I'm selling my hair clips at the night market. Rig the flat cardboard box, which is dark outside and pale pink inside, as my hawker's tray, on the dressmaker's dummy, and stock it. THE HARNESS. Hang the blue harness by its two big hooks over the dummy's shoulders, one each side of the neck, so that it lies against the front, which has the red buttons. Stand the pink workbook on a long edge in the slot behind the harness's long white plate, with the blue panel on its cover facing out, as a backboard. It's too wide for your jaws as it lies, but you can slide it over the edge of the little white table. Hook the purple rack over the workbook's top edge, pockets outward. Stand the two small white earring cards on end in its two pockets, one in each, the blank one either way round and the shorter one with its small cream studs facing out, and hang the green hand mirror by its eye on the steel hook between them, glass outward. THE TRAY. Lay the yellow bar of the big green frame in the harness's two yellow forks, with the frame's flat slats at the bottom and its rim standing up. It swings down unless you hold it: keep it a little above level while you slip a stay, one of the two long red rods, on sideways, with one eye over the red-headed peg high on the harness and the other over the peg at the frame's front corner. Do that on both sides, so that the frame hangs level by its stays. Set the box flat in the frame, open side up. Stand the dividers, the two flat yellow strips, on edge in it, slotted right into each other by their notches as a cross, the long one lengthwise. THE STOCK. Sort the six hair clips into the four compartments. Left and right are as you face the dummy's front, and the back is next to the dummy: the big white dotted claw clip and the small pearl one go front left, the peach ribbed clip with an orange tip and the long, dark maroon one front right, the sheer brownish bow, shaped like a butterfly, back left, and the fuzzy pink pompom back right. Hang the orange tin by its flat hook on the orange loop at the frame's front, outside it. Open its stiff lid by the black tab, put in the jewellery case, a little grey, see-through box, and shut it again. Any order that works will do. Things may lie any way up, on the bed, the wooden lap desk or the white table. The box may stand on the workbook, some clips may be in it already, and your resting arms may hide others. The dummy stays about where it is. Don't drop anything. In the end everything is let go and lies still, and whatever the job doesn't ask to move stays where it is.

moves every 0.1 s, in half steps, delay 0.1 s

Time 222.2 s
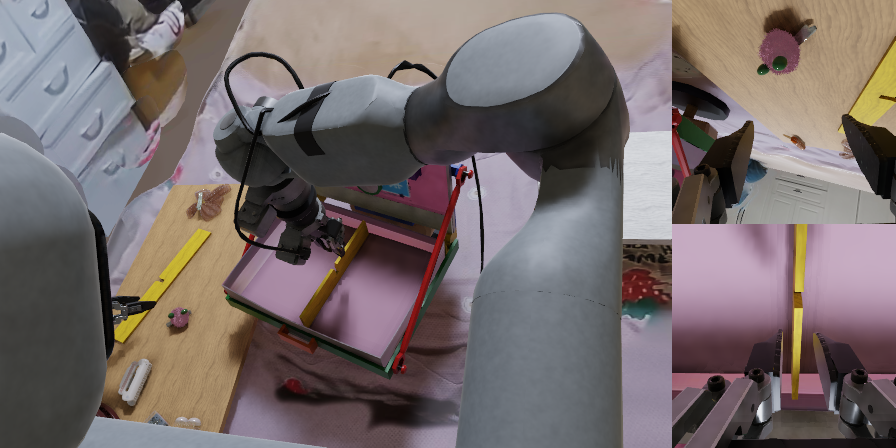C547 R464670385512597523414499552023e528566329 L367683384551566555416527546057e314594262

L461524516506500519500
L463522517507500517500
L467522514505500515500
L474518510504500513500
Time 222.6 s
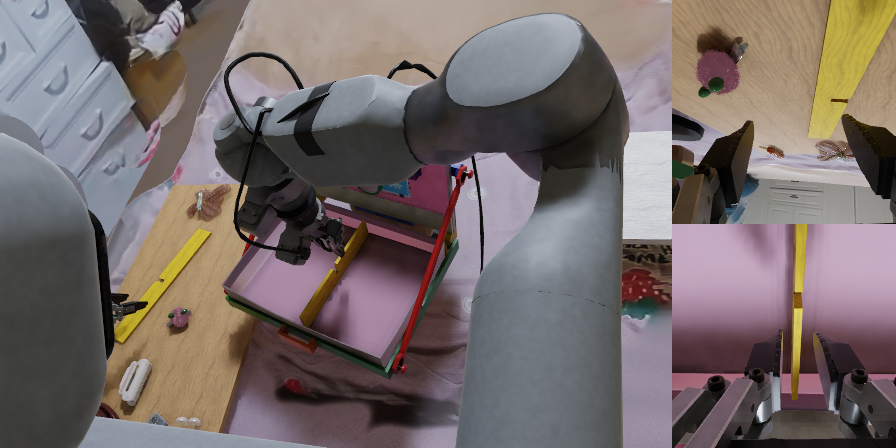C547 R464670385512597523414499551023e528566329 L359687388542569559413513547057e314593264

L483512507503500510500
L487512504502500508500
L487510506502500506500
L487510504502500506500
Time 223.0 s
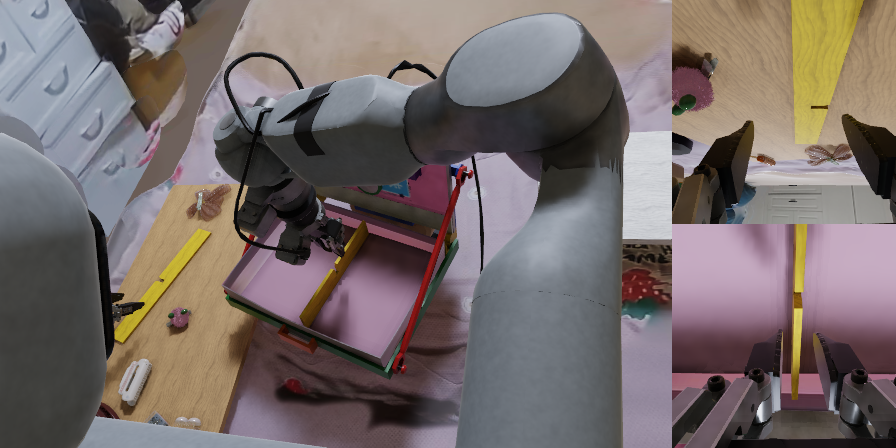C547 R464670385512597523414499551023e528566329 L356689390538570560412506548057e314592266

L485510505502500508500
L487510504502500506500
L487510504502500506500
L490508503
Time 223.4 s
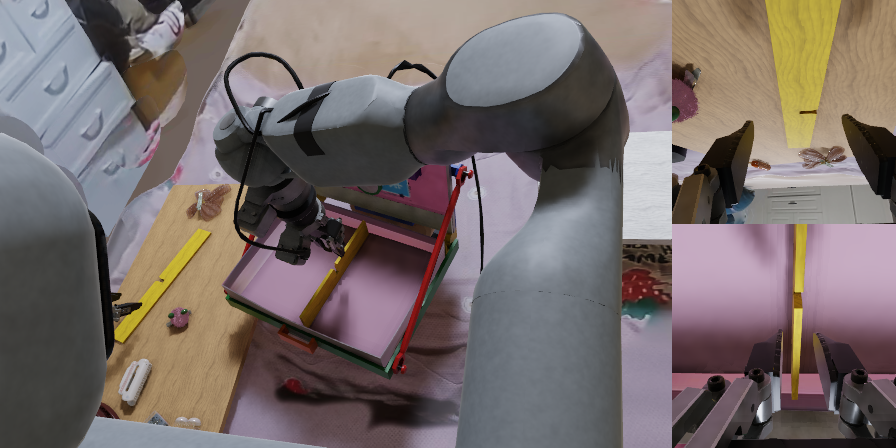C547 R464670385512597523414499551023e528566329 L353691391534571562412501548057e314592267

L496506499
hold
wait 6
L506516515
L514532527
